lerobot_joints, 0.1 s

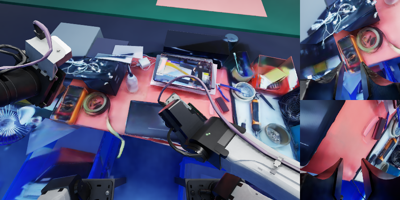R joints 42 68 38 -40 39 -6, 219 -178 88, 62 -28 -74, 45 -64 62, 33. L joints 9 57 66 -51 15 47, 274 254 256, 75 -15 -65, -52 -75 -42, 30. Camera 61 -2 558, 47 0 -88, 0 -100 0
{"right_j1.pos": 42.3, "right_j2.pos": 67.5, "right_j3.pos": 37.6, "right_j4.pos": -40.5, "right_j5.pos": 38.5, "right_j6.pos": -6.4, "right_grip.pos": 37, "left_j1.pos": 8.9, "left_j2.pos": 56.9, "left_j3.pos": 66.1, "left_j4.pos": -51.2, "left_j5.pos": 15.5, "left_j6.pos": 47.3, "left_grip.pos": 34}

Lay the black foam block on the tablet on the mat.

{"right_j1.pos": 11.9, "right_j2.pos": 67.7, "right_j3.pos": 38.3, "right_j4.pos": -28.7, "right_j5.pos": 12.6, "right_j6.pos": -25.3, "right_grip.pos": 47, "left_j1.pos": 8.9, "left_j2.pos": 56.9, "left_j3.pos": 66.1, "left_j4.pos": -51.2, "left_j5.pos": 15.5, "left_j6.pos": 47.3, "left_grip.pos": 33}
